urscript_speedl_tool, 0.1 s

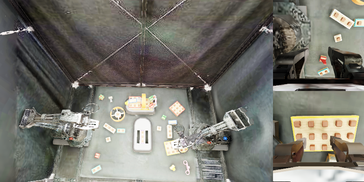R 306 1177 136, 0 100 -1, -99 0 -16, 52. L -309 1029 226, 0 100 -1, 100 0 -3, 41. Camera 1228, 0 90 44, 100 0 0

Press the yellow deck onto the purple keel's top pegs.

speedl(in_tool([-0.002, 0.001, 0.022, 0.00, 0.00, 0.00]), a=5) # right
rq_move(2) # right
speedl(in_tool([0.000, 0.000, 0.000, 0.00, 0.00, 0.00]), a=5) # left
rq_move(55) # left
